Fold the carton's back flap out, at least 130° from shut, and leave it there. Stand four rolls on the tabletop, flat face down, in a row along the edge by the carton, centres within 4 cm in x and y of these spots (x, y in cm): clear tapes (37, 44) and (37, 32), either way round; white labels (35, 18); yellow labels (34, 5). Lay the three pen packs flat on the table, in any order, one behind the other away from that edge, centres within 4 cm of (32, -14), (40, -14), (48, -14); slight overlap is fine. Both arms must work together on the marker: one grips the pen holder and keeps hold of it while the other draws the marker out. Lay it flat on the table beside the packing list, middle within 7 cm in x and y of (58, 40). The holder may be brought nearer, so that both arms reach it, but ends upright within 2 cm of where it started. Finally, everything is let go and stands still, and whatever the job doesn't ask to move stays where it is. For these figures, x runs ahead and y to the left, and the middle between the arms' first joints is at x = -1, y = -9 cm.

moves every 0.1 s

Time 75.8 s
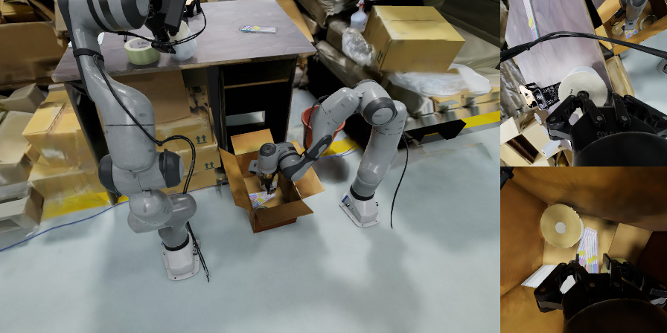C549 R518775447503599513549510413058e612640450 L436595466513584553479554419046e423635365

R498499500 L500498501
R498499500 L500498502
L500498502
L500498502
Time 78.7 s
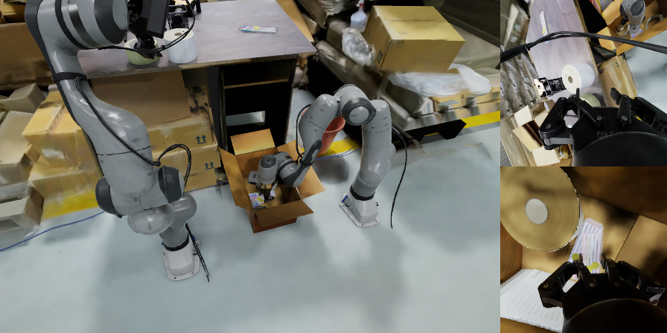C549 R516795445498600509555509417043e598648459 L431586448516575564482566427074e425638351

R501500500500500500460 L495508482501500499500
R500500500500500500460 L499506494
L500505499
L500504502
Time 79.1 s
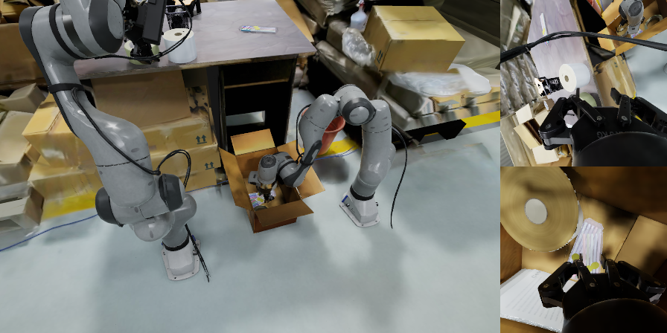C549 R516795445498600509555509417043e598648459 L430587445516574565482567428074e426640346

L500504502
L500504501
L501503500
hold
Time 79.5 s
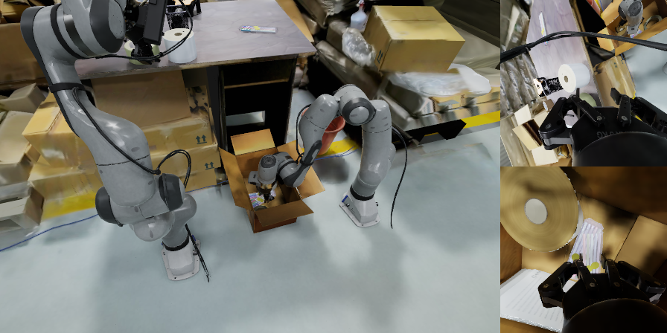C549 R516795445498600509555509417043e599648459 L430588445516575564482566427074e426640347

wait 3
R501489499
R502478498
R504458496
R505449494
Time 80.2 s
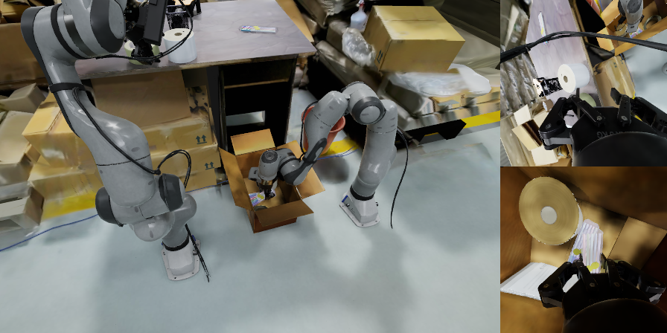C549 R516783444498600510555509417042e607643453 L430588445516575564482566427074e426640346

R506440496500502500490
R506438497499504500490
R505432500499505500490
R504429502499506499490
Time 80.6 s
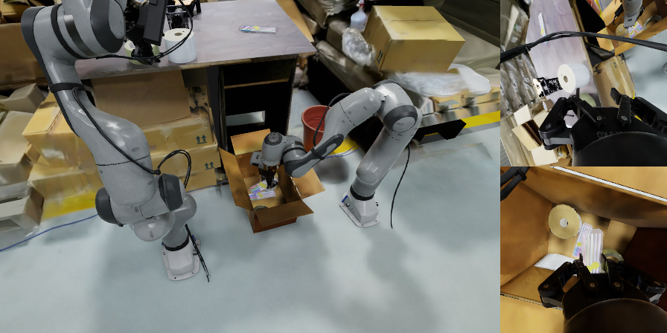C549 R518755443497599510549510414042e626635437 L430588445516575564482566427074e426641346

R504427503499507500490 L504507499499501501500
R505429503499507501490 L509514498498502502500
R511430503499506502490 L517526497496502503500
R515430501499507503490 L521532497496502503500
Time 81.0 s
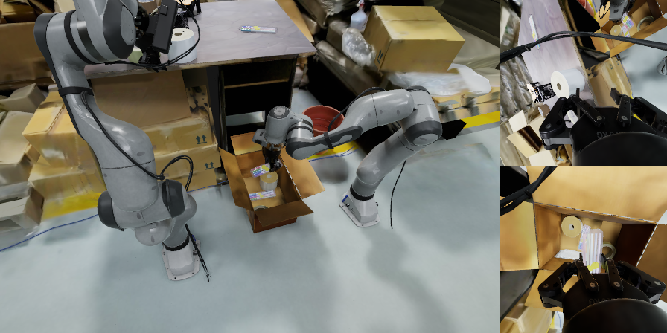C549 R521724444495599509539510409042e642635423 L436596444515579560478562424074e428643342

R519430501499507506490 L525539497495503503495
R522432501499506507490 L526542496495504503495
R528435500498506508490 L529544496494504504495
R530436500498507509490 L530545496494504504500
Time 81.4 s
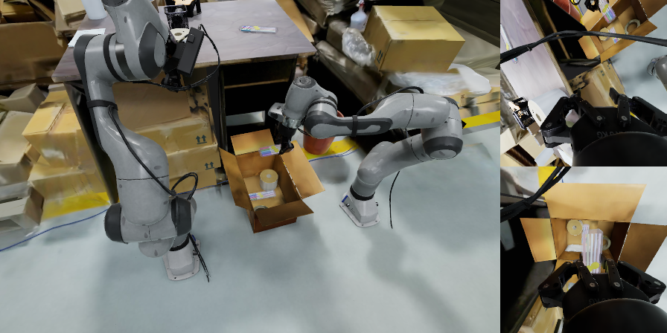C549 R529698445485599508530513405043e657639413 L446612442514584552471554421069e432648335

R530436500498507510490 L530545496494504504500
R530436500498507510490 L530545495494504503500
R528435503498506510490 L531545495494504503500
R526434506498506510490 L531545496494504503500
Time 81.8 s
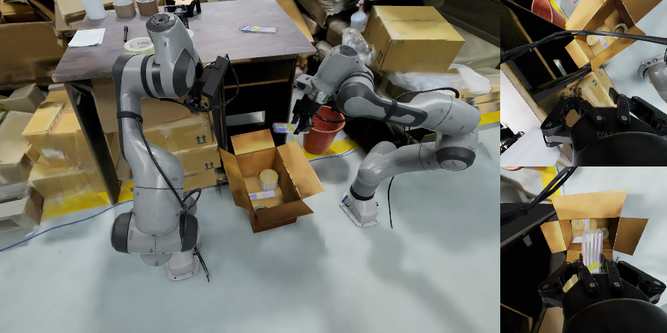C549 R543665445468594508517514402043e671646406 L460634439510590541463542417067e436655328

R523434508497507510490 L530545498495504504494
R522434510496507510490 L530545499495505504494
R520433514496506511490 L531546500495505503494
R518433516497506511490 L530546502494506503500
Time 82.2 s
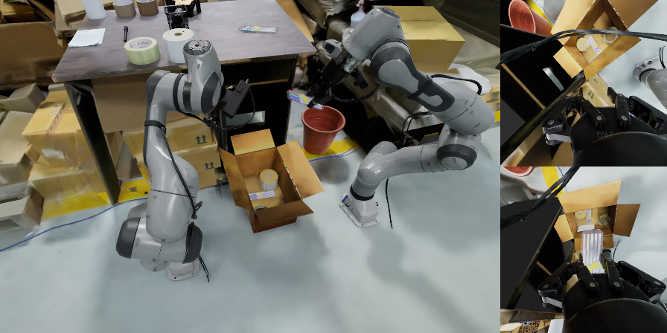C549 R552636450452587507505511401042e673647407 L473654438507594533454532417060e438659324

R516433518497506512490 L529546504495507503500
R513433519496506512490 L530545506495507503500
R512433522495506512490 L529545508495507502500
R511433522495505511490 L529546510495508503500
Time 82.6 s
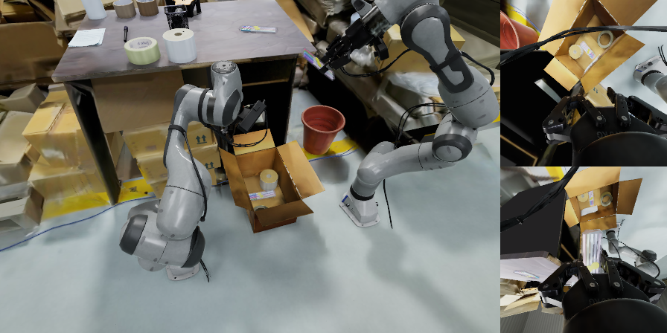C549 R558607458436576508495505400042e670644413 L485675441504597524444522420059e440659325

R502439532496505511490 L528545513496509503500
R494445541496505510490 L528545514496509502500
R476470553498503506490 L527545516496509502500
R464488559 L526545518496510502500
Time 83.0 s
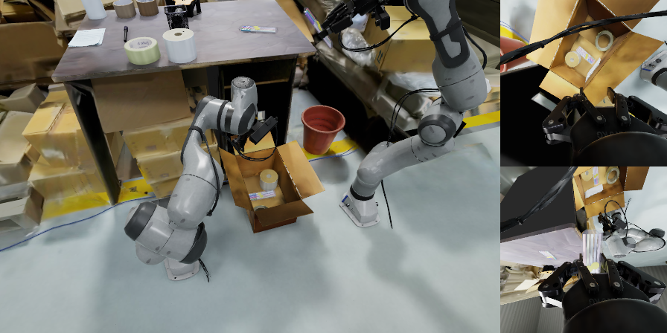C549 R556589474427568508489500401042e661638423 L495692445502598518434515426059e442656329

R459504559499501499490 L527544520496510502500
R463507555499501498490 L526544520496510502500
R469511546500500496490 L526545521496510502500
R470515543500500495490 L527545521497511502500
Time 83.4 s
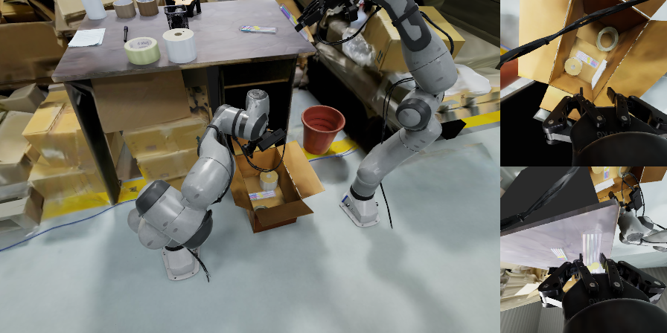C549 R538593500430571507489499401042e646633438 L506715454500599512422507438059e447650341

R471517536500500495490 L526544521497511502500
R472517531500501496490 L525545521497510502500
R473515517 L520547520497511501500
R472515508 L516549518498513501500
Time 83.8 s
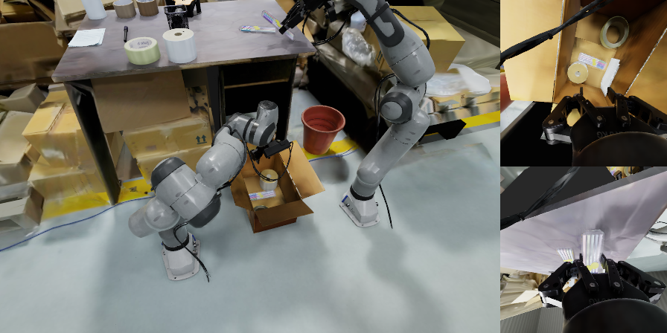C549 R526600510433574507489499401042e635634447 L514736462498600507412502452059e453647356

R472517504 L510551516499513501500
R472518505 L508552514499513501500
R478514505 L505550512499511500500
R485510504 L505546510500509499500
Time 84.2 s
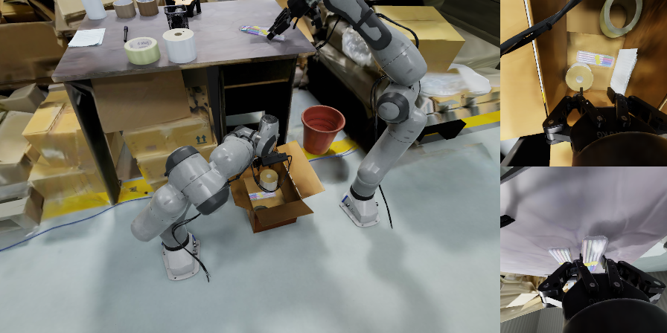C549 R516606511433574507489500401042e633634449 L516757467497600506405499468059e459648367

R495505502 L505541507500506499500
R498503502 L504537506500504499500
R499502502500500499516 L504526505
R499502502500500499516 L504518504
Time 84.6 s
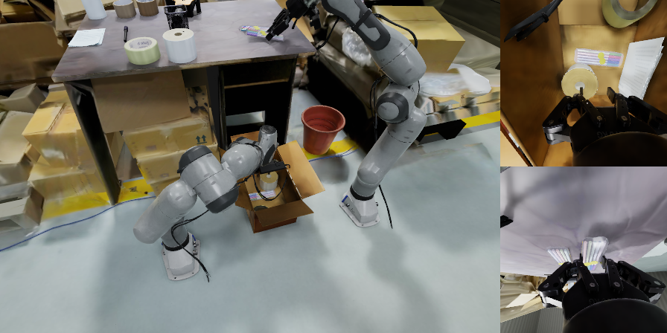C549 R515606511433574507489500401044e632634449 L516772468497600506404499473059e466653371

R499502502500500499516 L504506501
R500501502500501499511 L504501501
L504497501
L503497501
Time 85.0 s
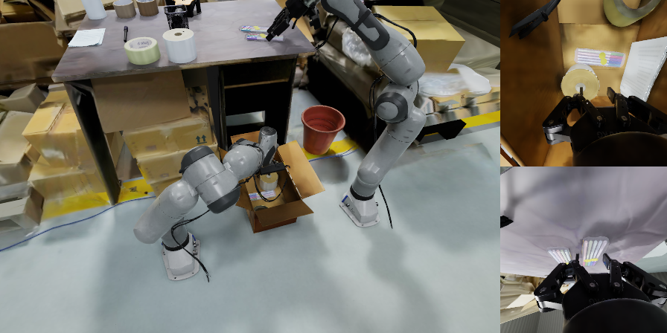C549 R515606511434574508488500401058e632634449 L516773469497600507404499473059e467654371

L503498500
L503498500
L502499500
hold
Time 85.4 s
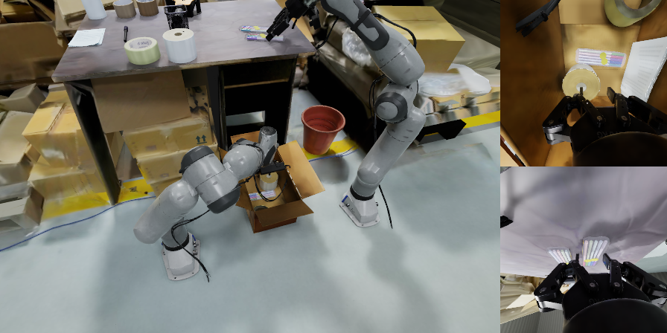C549 R515606511434574508488500401058e631634449 L516773469498600506404500473059e467654371

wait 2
L500502501
L499505501
L499506502
L500507502
L500508501
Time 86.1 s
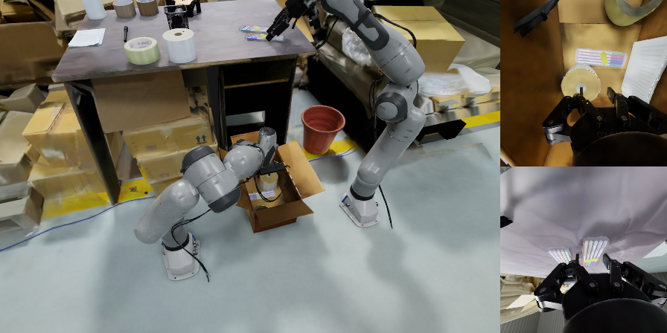C549 R515606511434574508488500401058e631634449 L516775469498600506404500473059e468654372

L501507501
L500507501
L500507501
L500507502
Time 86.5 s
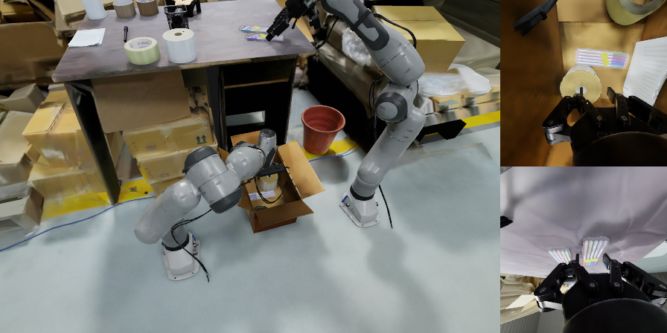C549 R515606511434574508488500401058e631634449 L516777469498600506404500473059e469655372

L500508502
L500508501
L500507501
L501507501
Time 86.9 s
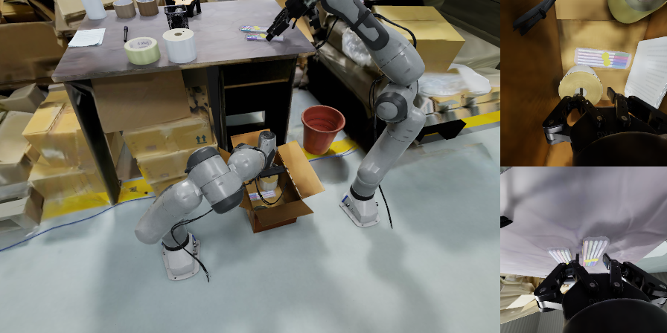C549 R515606511434574508488500401058e631634449 L516780469498600506404500473059e470657373

L500508501
L500508501
L500507501
L501507501
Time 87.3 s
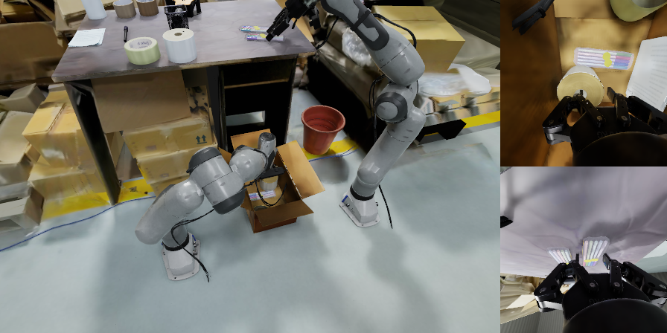C549 R515606511434574508488500401058e631634449 L516783469498600506404500473059e471658373

L501507501
L501505501501500500460
L500502501501500500460
L499502501500500500460
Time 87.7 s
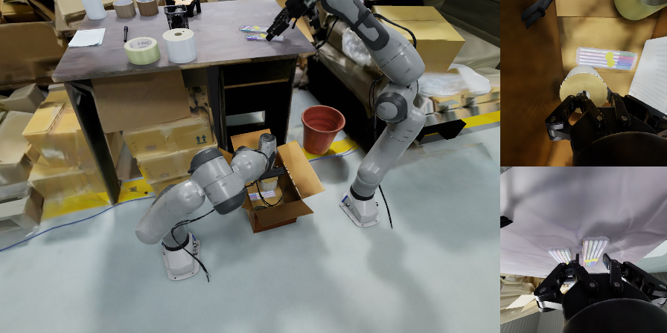C549 R515606511434574508488500401058e631634449 L517783469499600507404501473047e472658373

L496503500500500501460
L496503500500500501460
L496503500500500501460
L496503500
L496503500
L496503500
L496503500
R506493499 L496492499
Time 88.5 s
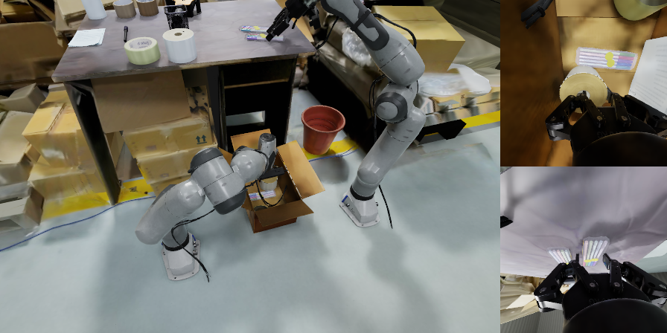C549 R515606511434574508488500401058e632634449 L517783469499600506404501473047e471658373

R512485498 L495482498
R526480488 L496461497
R535481478500498501500 L498448496501499500460
R543485467 L499438493500497500460
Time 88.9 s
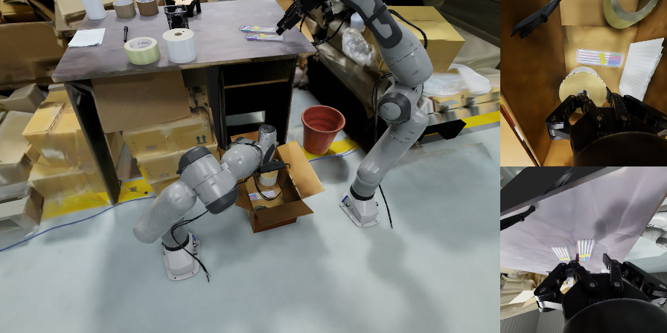C549 R527598505433574508489500401058e636634446 L516767468499600506404500472045e464652369

R546490462500498502500 L499437491500496500460
R545495459499497502500 L500433489501495500490
R546496459499497502500 L501430487501493500490
R546497459 L497430483501492500490
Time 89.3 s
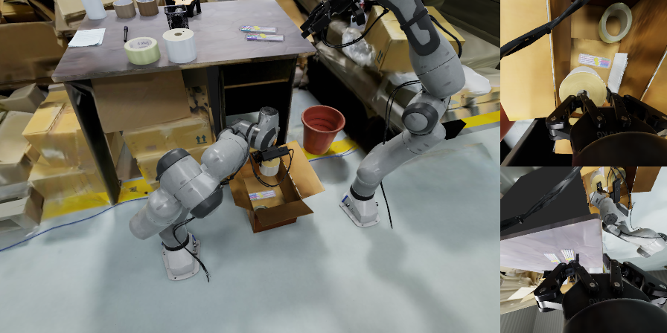C549 R546594487432573505492500400058e652635431 L516740463499600506407501464045e453646360

R545498458500498501500 L494431484502492500490
R539510458500497499500 L487433481503493498490
R533519459500497496500 L484434478504493497490
R517536465500497492500 L477437475505492495490
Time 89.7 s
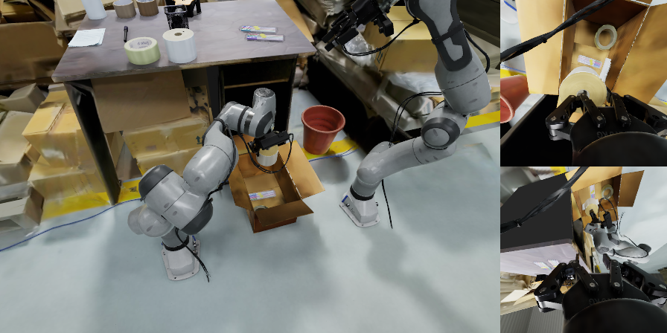C549 R562599469435576503496501400058e665639419 L511712455502599510412506454045e446647346

R506546470501498490500 L473441473506492495490
R491556480501498489500 L470444472506493495490
R485558485501498489500 L469444472507493494490
R480559490500498488500 L469442474507493494490
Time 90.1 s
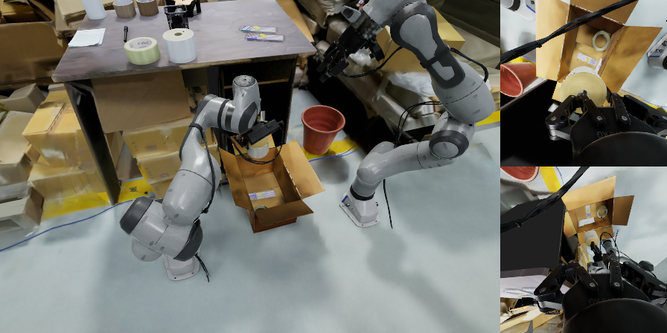C549 R558623460450586502499501400058e669643413 L498688443508598519418517445045e439655329

R480559491501498488500 L468442475507493494490
R480557490501498488500 L467442478506493494490
R480558490501498488500 L467440482506493493490
R479558492501499489500 L466439484506493493490
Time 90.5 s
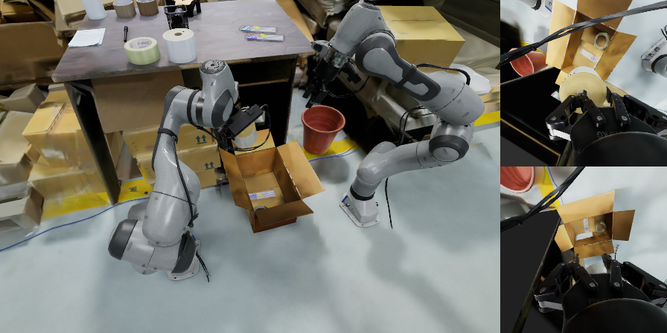C549 R550648455467595501503502400058e666643411 L484664435515595529427530439045e433660321

R478558493501499490500 L467439485507493493490
R479558493501498490500 L467439488506493493490
R479558495501498490500 L466438490506493493490
R477557497500498491500 L466437494506493492490
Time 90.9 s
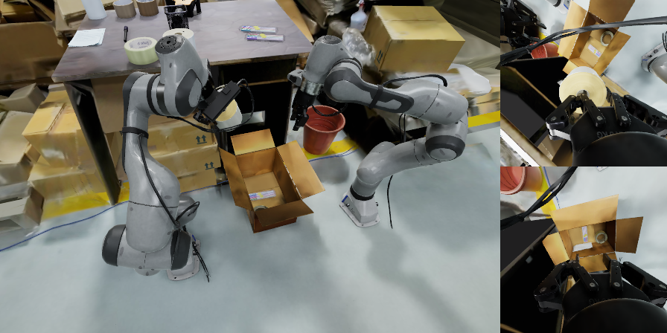C549 R541673452483599501506502400058e660641413 L469638430522590539437543435045e430659321

R477557497500498492500 L467437495506493492490
R477558498500498493500 L466438495506493492490
R477558499501498493500 L466437495506493493490
R477558500501498493500 L466436495506494492490
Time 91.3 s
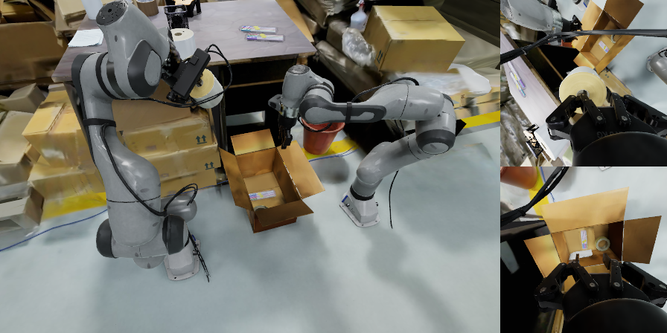C549 R531698451495600501510502400058e650637418 L455613427528583549450556434045e427653327

R476558501500498494500 L466436494506494492490
R476558501500498494500 L471436503506494492490
R478558502501498494500 L478437511506494492490
R479559500501498495500 L504456537504496495490
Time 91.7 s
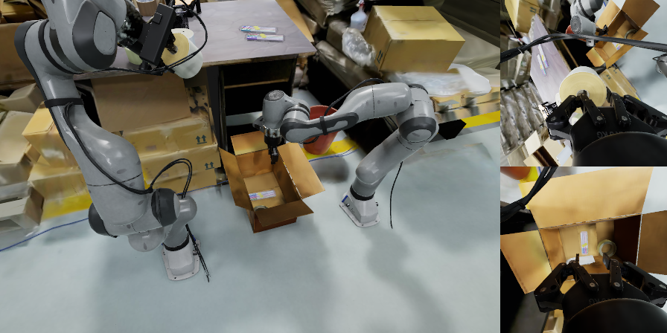C549 R523720451504600501513501401058e638634427 L444591429532576557461565435045e423644338

R481559501500499496500 L523476554502498498490
R485561501500499497500 L536491563
R488561500500498498500 L532492559501499500490
R492560499500498500500 L527499549498499501490
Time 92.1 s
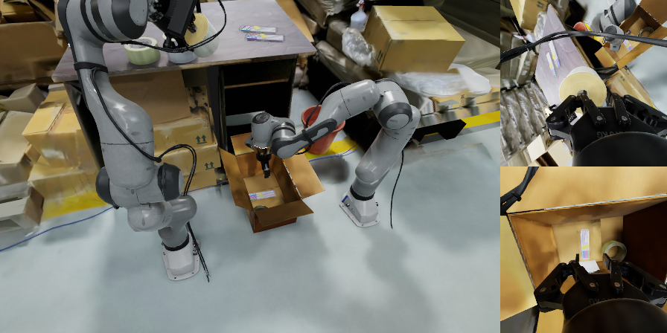C549 R516749451509600500515499401058e621636443 L457587455532576556462565434045e424637358

R495559500501498501500 L527505547496499502490
R498553500 L523510541495499503490
R499548500 L520511536496499504490
R500534501 L512508521498499502490
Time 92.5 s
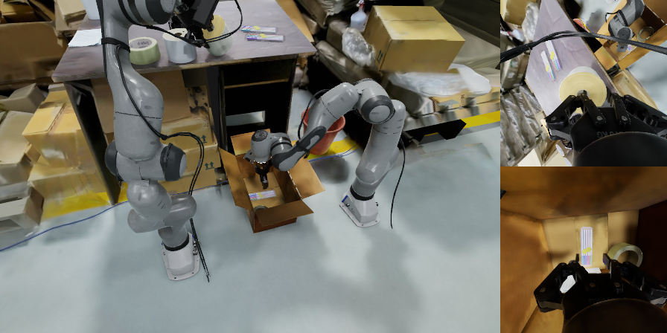C549 R515770451509600501517500401058e611640454 L466594472529582549459557428045e424634374

R501524501 L507505511
R502510500
R502503500
hold
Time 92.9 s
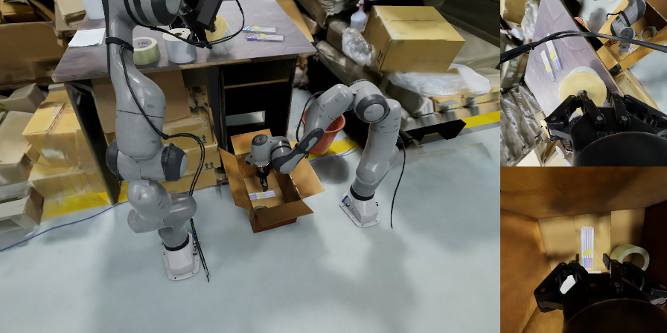C549 R515774451509600501517500401058e608642456 L467594473528582549460557428045e424634374

hold
hold
hold
hold
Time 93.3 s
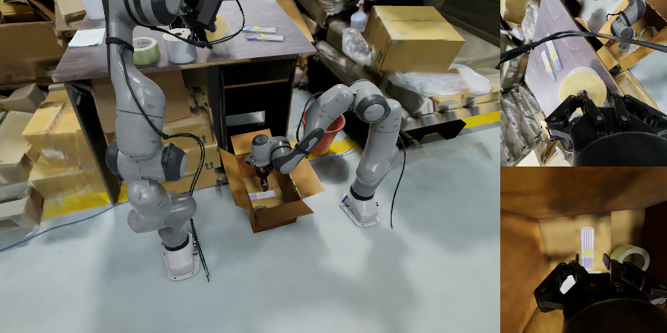C549 R516775451508600502517500401058e609642456 L467594474529582549460557428045e424634374

hold
hold
hold
R500508500 L499501497500500501514
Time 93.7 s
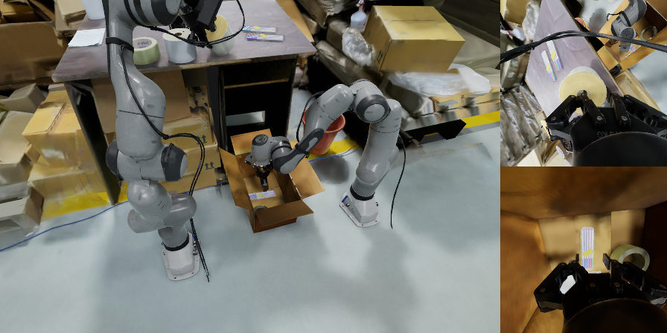C549 R516775451508600502517500401058e608642457 L467594474529582550460557429045e424634374

R499517501 L498502496500500501510
R498530501 L498502498500500500517
R498536502 L499503501500500500510
R498536501 L501506504499500501511
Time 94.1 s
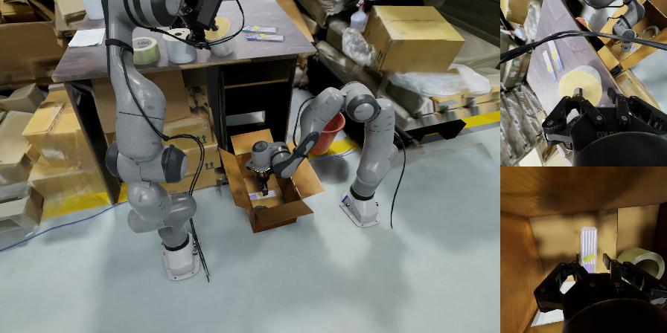C549 R516787451509600501517500401058e602646461 L467594474529581551460559429061e425634373

R497533501 L503505505499500501507
R497523500 L502505504498500501513
R498516501 L500504504498500501508
R499506501 L497493499501500500506
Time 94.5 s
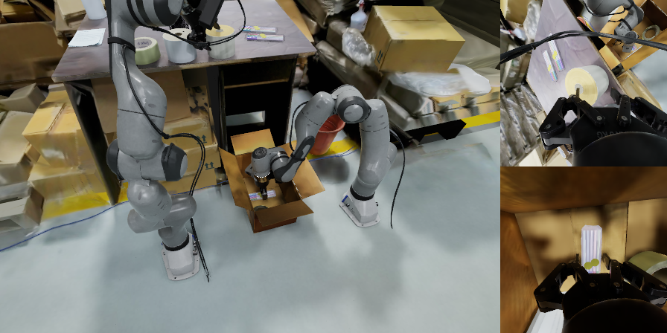C549 R516796452509600501517500401058e597651464 L468594475529581551460559430074e425634373

R499503500 L498484495503500498500
R499501500500500500460 L486483475505500497500
R499501500500500500460 L475489457505500497500
R499501500500500500460 L469499445504500498500
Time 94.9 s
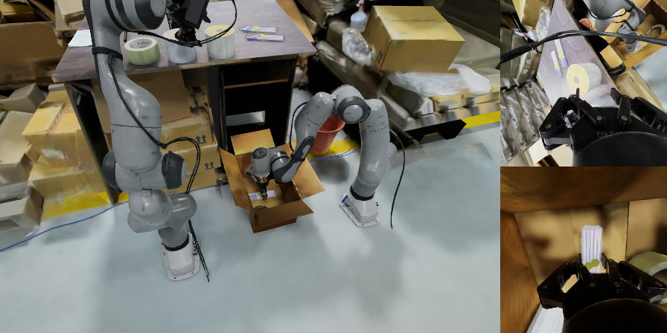C549 R516796452508600501517500401044e596651464 L461586463532575558463566435074e425635364

R499501500500500500460 L474507447502501498500
R499501500500500500460 L481511468
R499501500500500500460 L486508480500501499500
R499501500500500500460 L496506491
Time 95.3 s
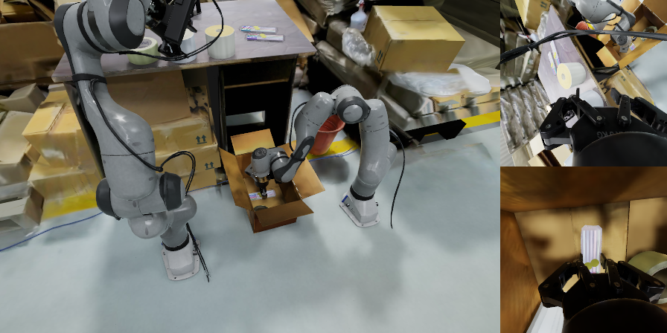C549 R516796452508600502517500401042e596651464 L453587449533573560465569437074e425639349

L499505497
L500504501
L500503502
L500503501
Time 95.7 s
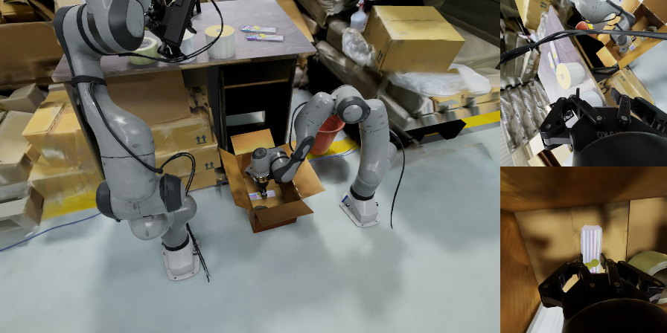C549 R515796452508600502517500401042e596651465 L453588449534573560464569437074e426640348

L500502500
hold
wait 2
R501491499
R501480499
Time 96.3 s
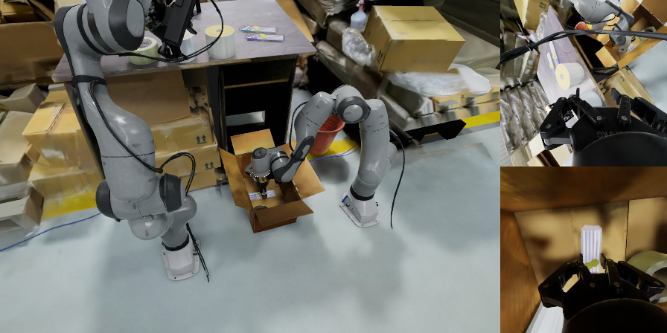C549 R515794451508600501517500401042e598650464 L453588449534573559464568436074e425640348

R501460499
R503449498
R504442497 L503507498500504502500
R505442497499501499490 L506514497500509504500
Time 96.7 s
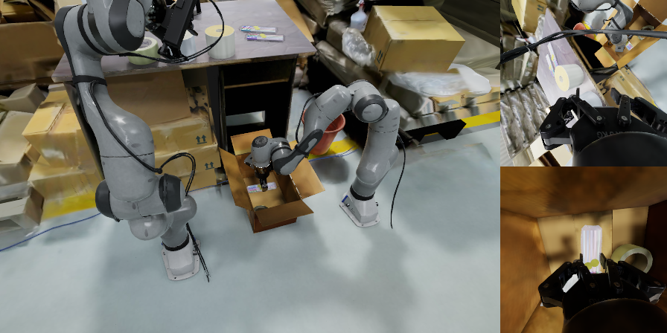C549 R515776451508600502517501401042e607643457 L454589449534574558461568437074e425640348

R505437497 L511526495500515507495
R504433496499502499490 L515532494501519508495
R505430496500503500490 L518537493501523509492
R506431496500502500490 L518539493501525510500
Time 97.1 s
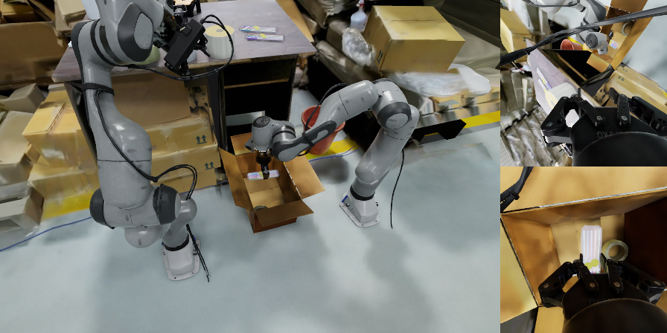C549 R516745450508600502513501401042e623636441 L461604446540579546433560456066e422642341

R509433497500502501490 L518541492500525511493
R511433496499503502490 L519542492500525512500
R516434496499503504490 L519543491501525512492
R520435495499502505490 L519543492501526512500
